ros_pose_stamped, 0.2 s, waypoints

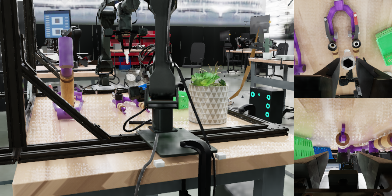R 78 -70 50, -6 85 -52, -100 -7 0, 49. L 38 95 241, -1 -20 -98, 99 -15 2, 20. Camera -283 -1223 269, 30 94 -17, 95 -30 0
right_pose: {position: {x: 0.0785, y: -0.0702, z: 0.0496}, orientation: {x: -0.638, y: 0.594, z: 0.358, w: 0.333}}
right_gripper: {position: 0.0490}
left_pose: {position: {x: 0.0383, y: 0.0945, z: 0.2406}, orientation: {x: 0.755, y: 0.648, z: -0.070, w: 0.073}}
left_gripper: {position: 0.0197}

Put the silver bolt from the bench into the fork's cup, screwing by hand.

right_pose: {position: {x: 0.0760, y: -0.0512, z: 0.0281}, orientation: {x: -0.638, y: 0.595, z: 0.356, w: 0.335}}
right_gripper: {position: 0.0492}
left_pose: {position: {x: 0.0381, y: 0.0944, z: 0.2407}, orientation: {x: 0.755, y: 0.648, z: -0.070, w: 0.074}}
left_gripper: {position: 0.0000}
